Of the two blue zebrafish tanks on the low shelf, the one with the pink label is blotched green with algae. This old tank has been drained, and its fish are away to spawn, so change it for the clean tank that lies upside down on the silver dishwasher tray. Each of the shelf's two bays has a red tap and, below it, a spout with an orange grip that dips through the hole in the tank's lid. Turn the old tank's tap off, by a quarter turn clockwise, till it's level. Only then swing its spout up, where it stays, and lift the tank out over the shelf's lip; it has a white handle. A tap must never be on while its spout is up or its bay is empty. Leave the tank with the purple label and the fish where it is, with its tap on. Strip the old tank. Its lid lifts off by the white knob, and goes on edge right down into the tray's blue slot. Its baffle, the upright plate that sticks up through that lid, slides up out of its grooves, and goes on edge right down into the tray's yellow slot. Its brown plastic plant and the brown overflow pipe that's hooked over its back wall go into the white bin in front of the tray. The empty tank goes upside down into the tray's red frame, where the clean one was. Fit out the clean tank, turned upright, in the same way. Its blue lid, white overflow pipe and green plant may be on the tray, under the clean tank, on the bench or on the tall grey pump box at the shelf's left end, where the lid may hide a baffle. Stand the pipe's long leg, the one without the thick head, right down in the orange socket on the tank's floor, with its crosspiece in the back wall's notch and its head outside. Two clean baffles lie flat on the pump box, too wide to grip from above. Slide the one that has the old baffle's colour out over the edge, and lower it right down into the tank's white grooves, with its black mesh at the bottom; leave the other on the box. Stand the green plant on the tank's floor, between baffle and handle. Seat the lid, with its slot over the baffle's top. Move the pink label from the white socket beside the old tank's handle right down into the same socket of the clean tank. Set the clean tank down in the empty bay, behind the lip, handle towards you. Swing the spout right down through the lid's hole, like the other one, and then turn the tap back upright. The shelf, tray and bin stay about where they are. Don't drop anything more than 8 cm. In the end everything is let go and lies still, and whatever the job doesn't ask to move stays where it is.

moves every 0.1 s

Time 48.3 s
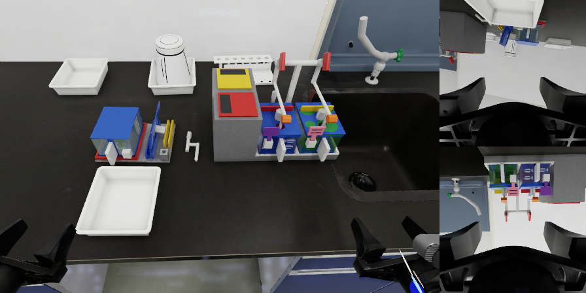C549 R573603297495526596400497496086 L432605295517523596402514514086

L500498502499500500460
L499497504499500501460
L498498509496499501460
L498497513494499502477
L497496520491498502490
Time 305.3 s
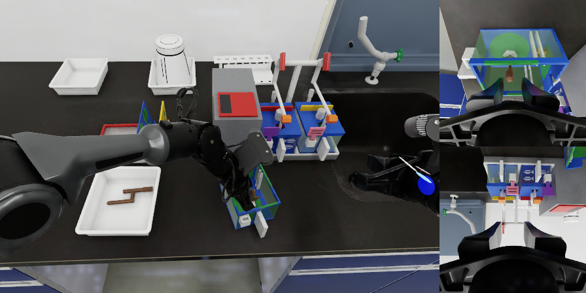C549 R571585315496555583400501494030 L520631329547587514472500596028

L508498501500499496500
L506491503502498496500
L507488503502498495500
L507488503502498495500
L507487503502498495500
L507487503502498495500
L507488503502498495500
L506488503502498495500
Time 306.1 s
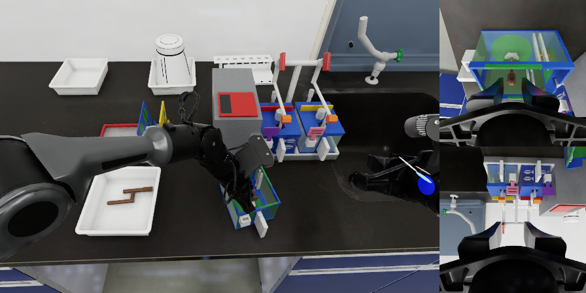C549 R571585315496555583400501494030 L521632329548587513471501596028

L505489503502499496500
L503492502502500497500
L502496501
hold
hold
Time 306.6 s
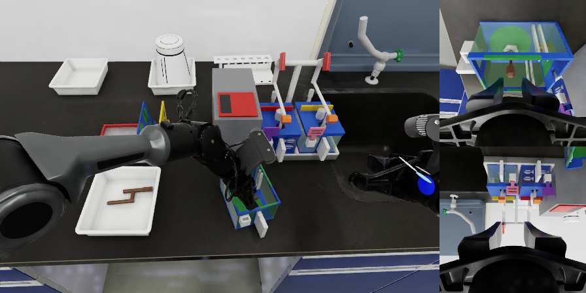C549 R571585315496555583400501494030 L522630330551585515471500596028

hold
L501510498499501502506
L503519496498502503506
L507524497498502503500
L509528499499501503500
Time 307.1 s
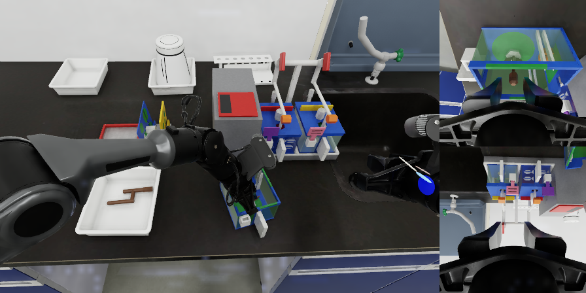C549 R571585315496555583400501494030 L522635328549586513472502596034

L510523503
L511517505
L507506507
L504498507501500499500
L502496506
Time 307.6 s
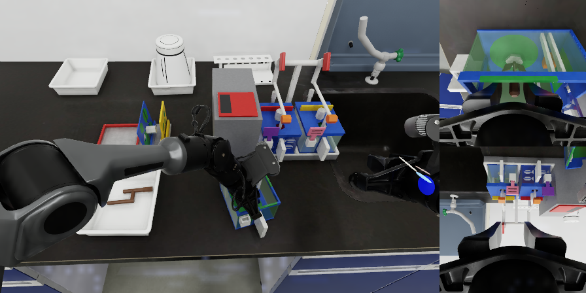C549 R571585315496555583400501494030 L525640329548587513472501596034

L501497504
L500498504
L500498504
L500498504
L500498504
L500499503
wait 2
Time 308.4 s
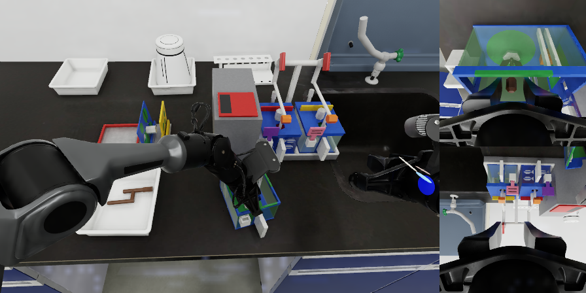C549 R571585315496555583400500494030 L526639330549586514471501596034

L499502499
hold
hold
L500501500500500500466
L500501500500500500466
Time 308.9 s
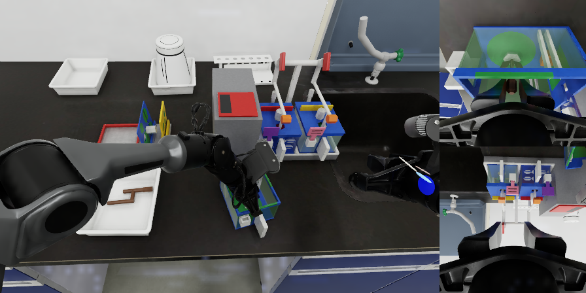C549 R571585315496555583400500494030 L525639330549586513472501596018

L500500500500500500481
L500500500500500500486
L500500500500500500486
L500500500500500500486
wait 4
L500492498
L500483495499500500490
L500470495
L502457497
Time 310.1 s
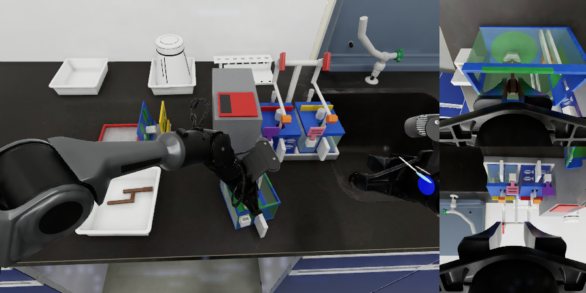C549 R571585315496555583400500494030 L525636329548587511472503596015

L503450499
L502449498
L501453497
L500456497
L482468495499499500490
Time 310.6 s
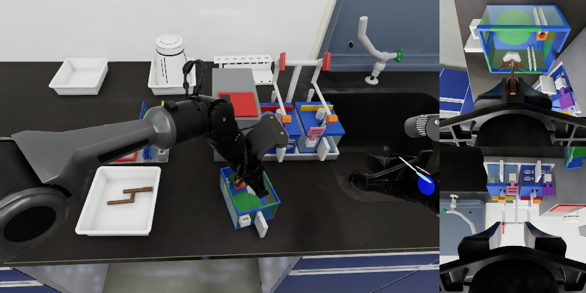C549 R571585315496555583400500494030 L525618330548587512472503596015

L464480494497499501490
L440493493496497501490
L425503492495496501490
L417510488495495500490
L415513487497494499490
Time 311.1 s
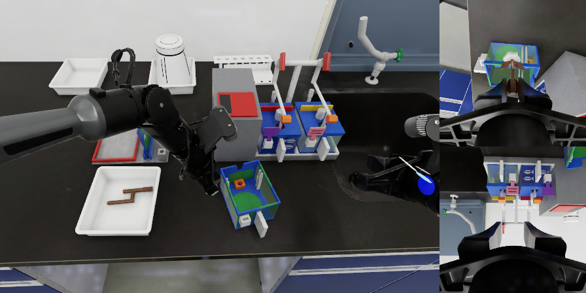C549 R571585315496555583400500494030 L497615327546588509467507594015

L416516485498493499490
L416518483498492499490
L418521482498491499490
L419524481498490499490
L432527482498491499490
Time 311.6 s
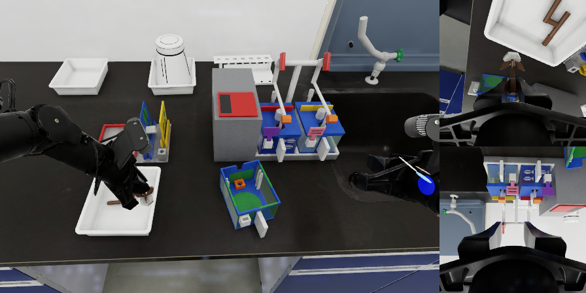C549 R571585315496555583400500494030 L461620322546587517455506589015

L443530483499492499490
L468538486498496499490
L486545488496498499490
L499542491496500498490
L502537492496500498490
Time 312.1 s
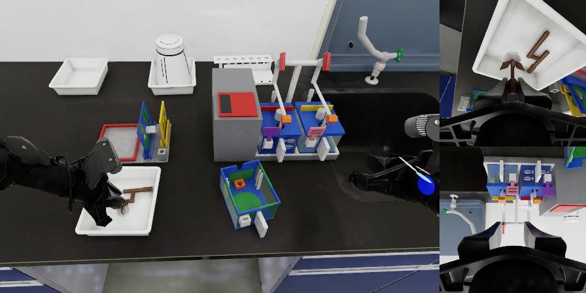C549 R571585315496555583400500494030 L449631321544587524450501586015

L502521496498500499490
L502508499500501500490
L503505497
L504506493496501499490
L505508492495501498490
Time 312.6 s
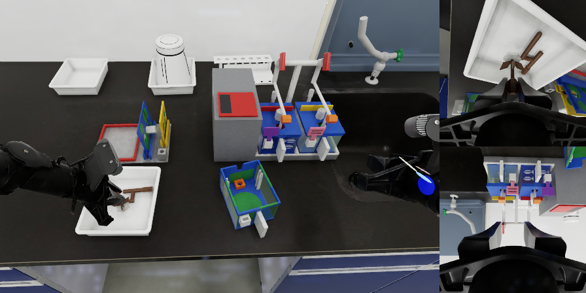C549 R571585315496555583400500494030 L448632324542586529449496586015

L505508492495501498490
L505508491495501498490
L505508492495501498490
L505508492495501498490
L505507492495501499490
L504505493496501499490
L503503495
L501502497
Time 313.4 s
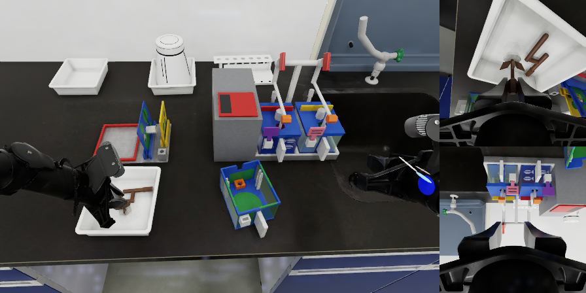C549 R571585315496555583400500494030 L449633322544586525450500586015

L500501498
hold
hold
hold
hold
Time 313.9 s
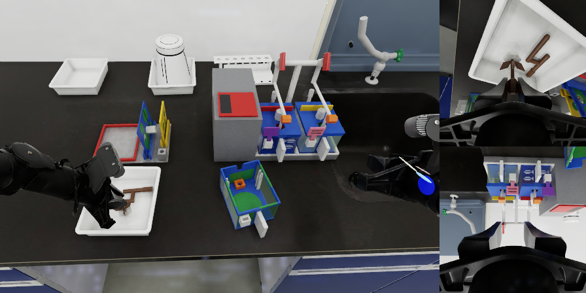C549 R571585315496555583400500494030 L449633322544586525450501586015

L500499501500500499490
L500498503500500498490
L498504502
L496509503501499499490
L497511503
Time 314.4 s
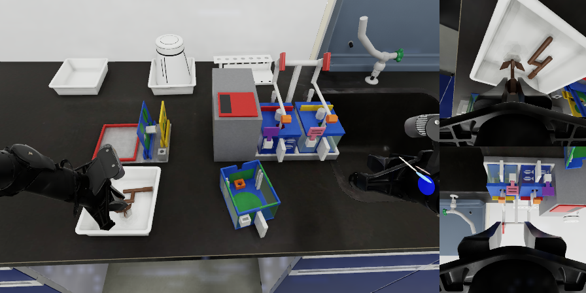C549 R571585315496555583400500494030 L449635321545586523450503587015

L497513503
L497510503
L497508504
L499504502500499500490
L501501500500500499490
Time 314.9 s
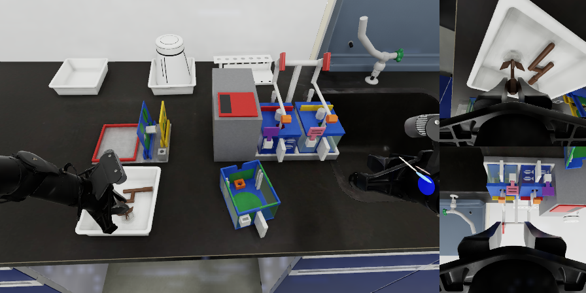C549 R571585315496555583400500494030 L449639321545586523450502587015

hold
hold
hold
hold
R495505500500498501500 L500500500500500500517
R489510499500497503500 L500500500500500500517
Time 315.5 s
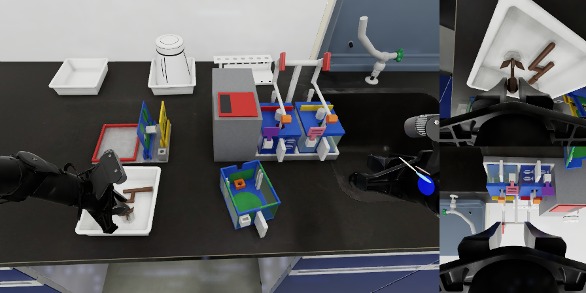C549 R571585315495555583400500494030 L449639321546586524450503587024

R478525498500492505500 L500500500500500500513
R468537497500489507500
R458550494499486508500 L495491499500499500500
R452557492498485508500 L491483498
R453556489497486506500 L488477497
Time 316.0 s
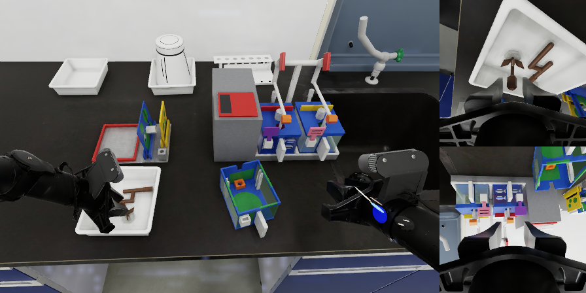C549 R558601313479556580402492479030 L448637321546586523450503586031

R455553487496488504500 L487475496
R461540489497492503500 L491482498
R475528491498497499500 L495490500
R479528491497499495500 L498496501
R476532490496499493500 L498498502
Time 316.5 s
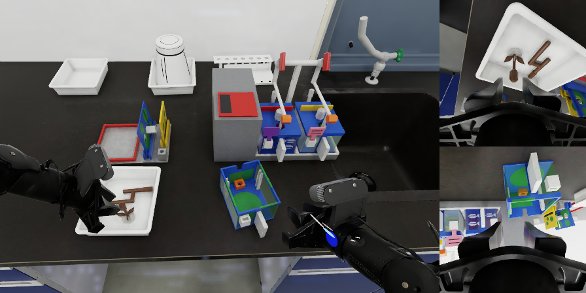C549 R542619309468560573406488469030 L446632319546586523450504587031

R469535488495499493500 L498498502
R470532489497501492500 L498499502
R473527491498503493500 L498499502
R480518494500503495500 L498499502
R486513496500503497500 L498499502
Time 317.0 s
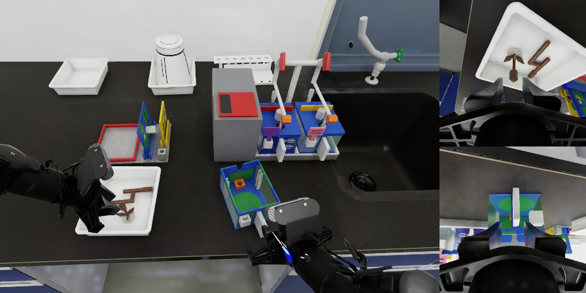C549 R532632306478567571404498472030 L446632319546586523450503587031

R494507497500501498500 L498499502
R498505498500500498500 L498499502
R500502498 L498499502
R499500497 L499500502
R498499497
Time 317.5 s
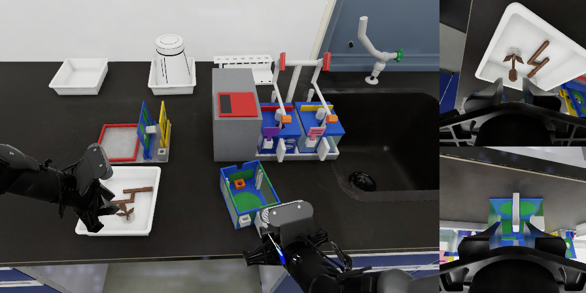C549 R532634306482568571403501475030 L446631319546586523450503586031

R498499497
R498499497
R498498497
R498499497
R499499498
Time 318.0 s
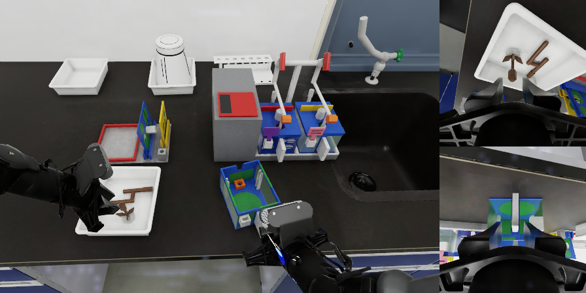C549 R531634306481568571403501474030 L445631319546586524450503586031

R500499498
hold
hold
hold
hold
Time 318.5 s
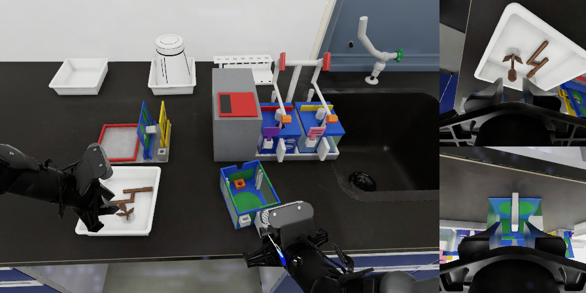C549 R531634306481567571404501473030 L445631319546586524450503586031

hold
R498503504
R497505509500501501500
R495509515
R495512520501502501500
R494512520
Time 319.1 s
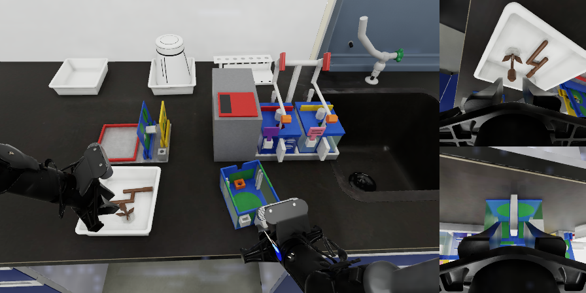C549 R530637309480568571404500472030 L445631319546586524450503586031

R495510518
R497506510501500501500
R499504503500500500500
R500501502
R502501503
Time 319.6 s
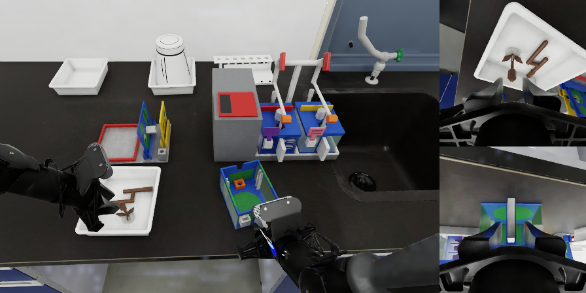C549 R528639311478568570404500471030 L445631319546586524450503586031

R502501503
R502501502
R502501503
R502501503
R502500502
R502499503
R501499503
R501499502
R501499502
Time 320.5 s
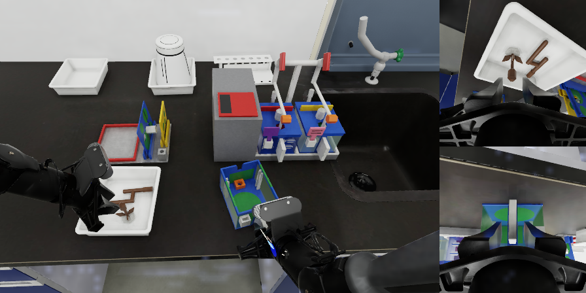C549 R529640311479568570404500472030 L445631319546586524450503586031

hold
hold
R499500500500500500470
R499500500500500500470
R500500500500500500485
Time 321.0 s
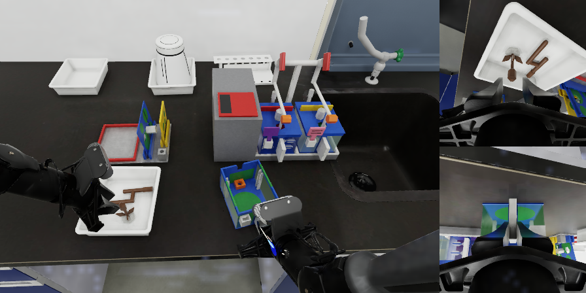C549 R529640312479568571404500472010 L445631319546586524450503586031

R500500500500500500491
R500500499500500500491
R500500499500500500491
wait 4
R497490502501499501491 L502493501499498499500
R493480505503499502491 L504487502499495497500
R492472505501500505491 L510477500495486493500
R490464506500501509491 L516470497491479488500
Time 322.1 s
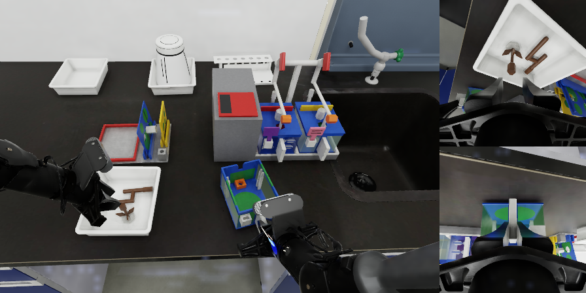C549 R529637311479569569404498473010 L447627320546585526442507581031

R484456507494505521491 L523464495485471483500
R480452506489509531491 L526461494481467480500
R475450504483512538491 L529459493478464478500
R473449502480513541491 L530459492477463477500
R473449501476514542491 L531460492476463477500
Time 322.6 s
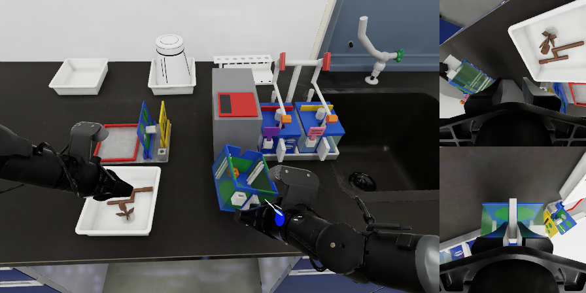C549 R522621312461570560411454496010 L457613317554579527419542541031

R473448499474514542491 L532459492475464476500
R472447497470514541491 L532459493474464475500
R471445494468514541491 L532458493473464475500
R471443492463515539491 L532458493472465474500
R472442490462513537491 L532458494472466474500
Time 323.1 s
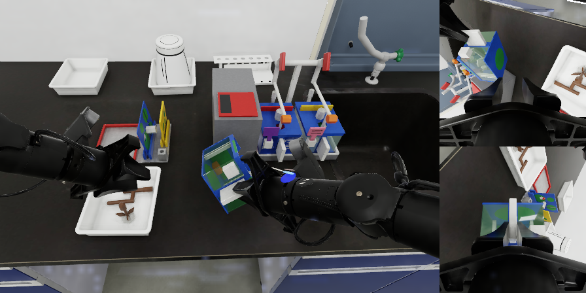C549 R512604313439564546454424545010 L470598313564572527431569479031

R473443489460512534491 L531457496472466473500
R474445488458512532491 L530456499472466473500
R477447487460510528491 L530456498471466472500
R479452487462509525491 L530456498470467472500
R485465488471505518491 L527459498471470473500
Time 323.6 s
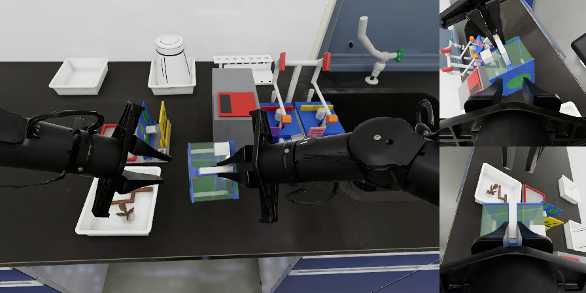C549 R504587312424558530494448585010 L482584309573563528473563428031

R490475490478503512491 L525461498473474475500
R495487492488501506491 L518470499480480481500
R499494494495500503491 L513476500486486485500
R499493493498498502491 L506489500492492492500
R497492493499497503491 L502499499495496496500
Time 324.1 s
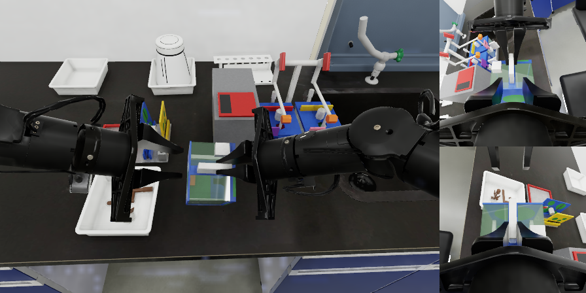C549 R504587312424559528500458591010 L488577306577558527498545411031

R496489493499497504491 L501499500498498497500
R496488493499497504491 L501499501499498498500
R496488493499497504491 L501498502499498498500
R496488493499497504491 L501497503499497497500
R496489494499498504491 L501497503500498498500
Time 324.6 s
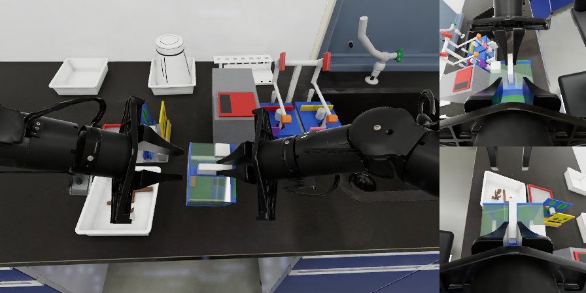C549 R503587311424559527500459591010 L488578305577558526498543410031

R496490495499498504491 L501498503500498498500
R497491496500499503491 L500498503500498498500
R499493498 L500498503
R500496499 L500498503
L500499502
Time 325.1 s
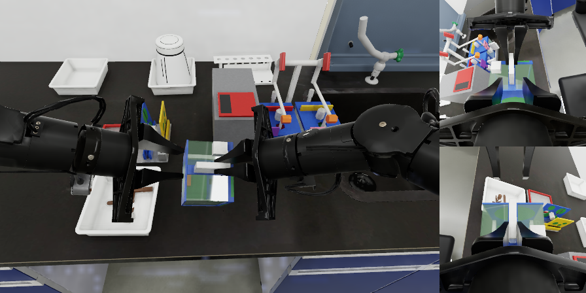C549 R503585310422557526500459591010 L488577306577557527500543410031

hold
hold
hold
hold
L506507501499500500500
L513515502498501501500
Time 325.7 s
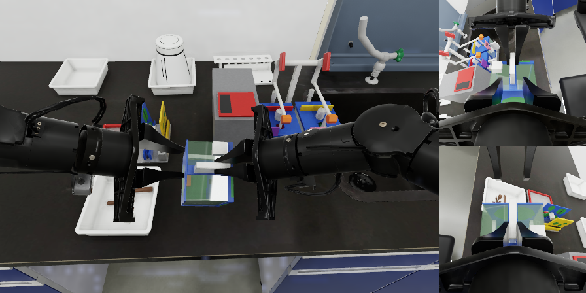C549 R503585310422557526500459591010 L489577306577557528500543410031

L519520503
L522522505
L520519506
L518515506
L511505505
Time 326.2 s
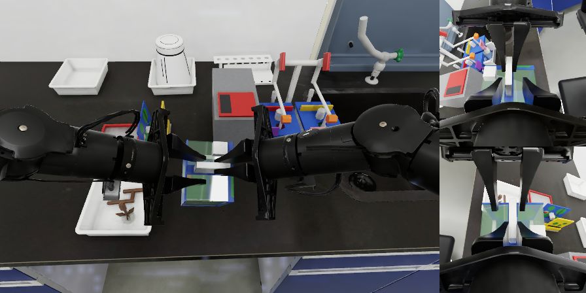C549 R503585310422557526500459591010 L497585308577558526501541409031

L505497505502500499500
L502494503
L501494502
L501495502
L500495501
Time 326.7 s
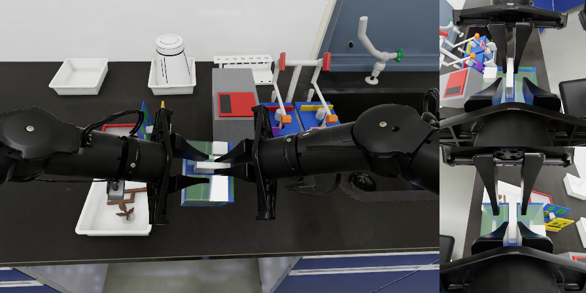C549 R503585310422557526500459591010 L497585308578557527502541409031

L500496501
L501496501
L500496501
L500496501
hold
hold
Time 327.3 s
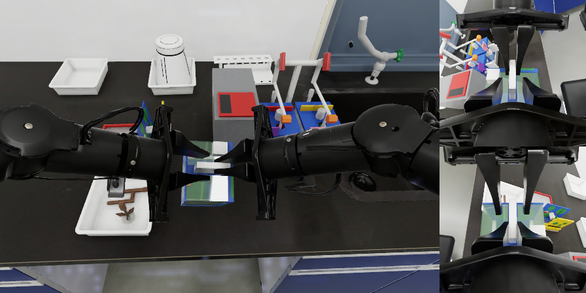C549 R503585310422557526500459591010 L498584309578556528502542409031

hold
L500501499500501501469
L500501499500501501469
L500501499500500501484
L500501499499500500491
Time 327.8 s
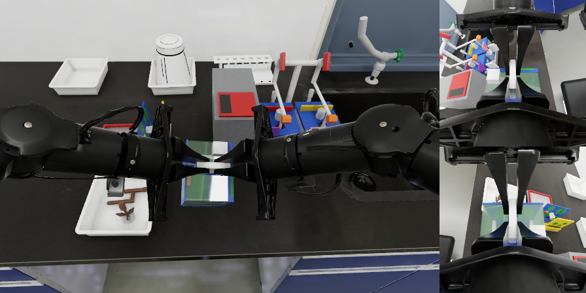C549 R503585310422557526500459591010 L498583309578557527501543410010

L500501499499500500491
L500501499500500501491
hold
hold
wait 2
R500502500500499499520 L500500500
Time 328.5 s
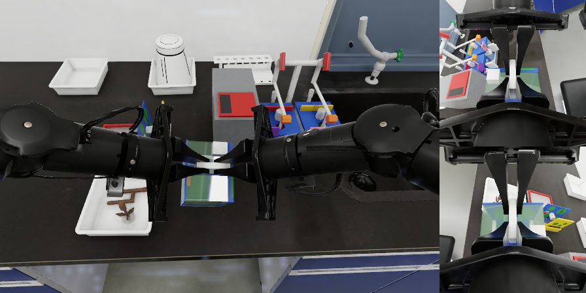C549 R503584310422557526500459591012 L497583309577557527501542409010

R501504499499499499520 L500499501501500499491
R501505498499499498515 L500498501
R501511497498498497500 L501494502
R507507495498499497500 L502492503501499497491
R514502494499499497500 L502491504501499497491
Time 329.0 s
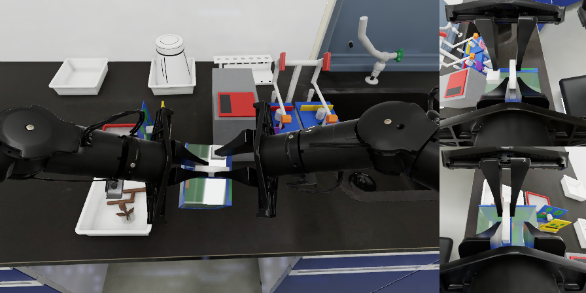C549 R503582310421555527501458591029 L497585308577558527499542409010

R524496491499499497500 L502490504502499497491
R531492489498499496500 L502490504502499497491
R539496491505497491500 L494490508505499500491
R543501492512495485500 L487491511508499503491
R547513496521491476500 L469496521516500512491
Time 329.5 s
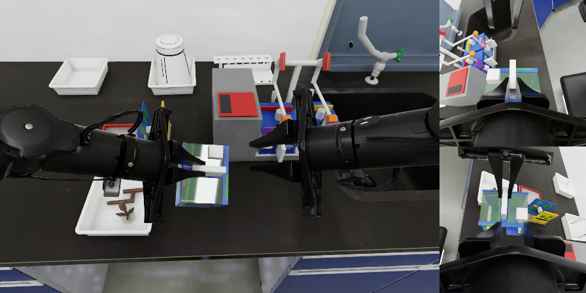C549 R517575308425557533498448585029 L495586310575561528497544410010

R549521501527489469500 L455498529523501519491
R551524508531489464500 L443499535528502526491
R552525513532490462500 L436500539530503531491
R551525515531489461500 L433502541529505534491
R551523517531489460500 L433505542527507536491
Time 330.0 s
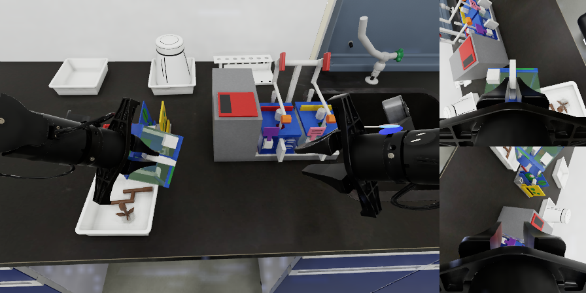C549 R537578309446567551458426553029 L471592321550575543469562428010

R551522518530488458500 L433504545525508537491
R551521518529488456500 L434503547524508537491
R552519518527488454500 L434506549520510537491
R552518518526489453500 L435508549518511537491
R552516518525489452500 L438510551515514536491
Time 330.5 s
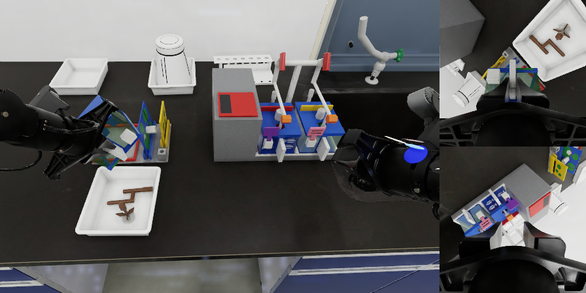C549 R555582312472566570416448516029 L446602334520584551432549446010

R551514518524489451500 L441512552513516536491
R546511516520490454500 L448514555512520535491
R540509514517491457500 L454516557511524535491
R530507511512494467500 L467519560512529533491
R521505509509495476500 L478521562512533531491
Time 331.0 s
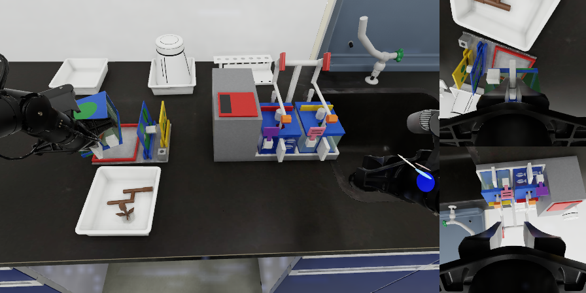C549 R569585314493558581400492497029 L429619350500587549405515472010

R511503507505497486500 L493519552513529523491
R505503505501498492500 L503516541513524516491
R502503506500499496500 L503507529512514508491
R502504507500499496500 L502501522512508504491
R503504508501499496500 L501488518511505502491
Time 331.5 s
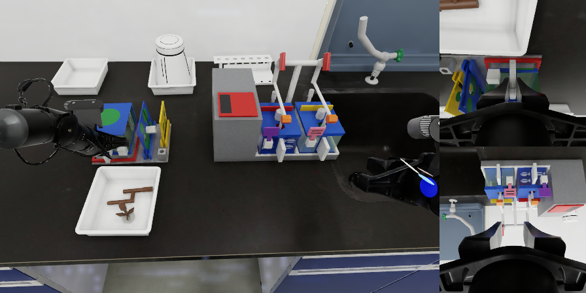C549 R570585313494557582400496495029 L429634358498587550400501496010

R503503508501500495500 L500479517511503502491
R504503508501500495500 L500474517511503501491
R504504508501500495500 L500473517511503501491
R503503507501499496500 L500473517511503501491
R502502505501499496500 L500473517511502501491
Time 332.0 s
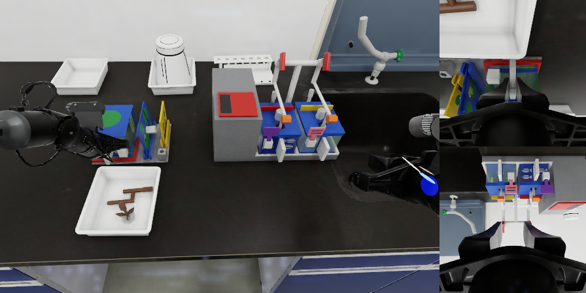C549 R571584314495554584400499495029 L429634358498587550400500497010

R501504504 L500473517511502501491
R501504502 L500473517511502501491
R500502501 L500475515511502500491
L500480513509501500491
L500488508505501500491
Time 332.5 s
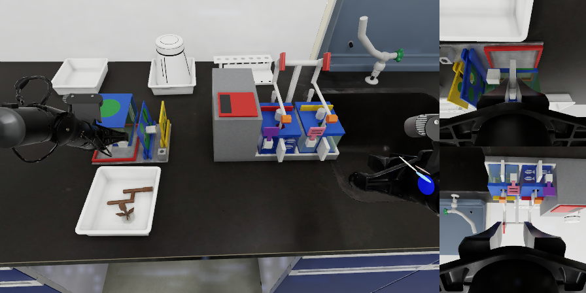C549 R572585315496555583400501495029 L429629362499582557400500498010

L499496503
hold
hold
hold
L498509494496499500491
